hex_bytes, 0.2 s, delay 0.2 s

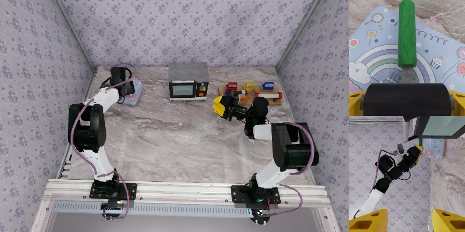R 168 722 509, -90 2 43, 2 100 0, 40. L -287 792 666, -16 72 67, 97 -2 25, 63. Camera 906, -2 85 53, 100 2 0

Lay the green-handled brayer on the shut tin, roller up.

8008008008008008008ED8097F784980883C7F371E
